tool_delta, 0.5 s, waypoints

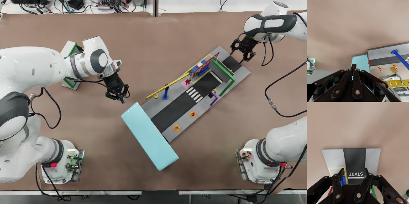R 494 955 626, -20 96 -17, 64 0 -77, 70. L -171 909 334, 26 82 -50, 90 -2 43, 0. Camera 1045, -1 94 34, 100 1 0

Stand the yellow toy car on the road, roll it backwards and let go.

R501498503500499500499 L500500500500500500501
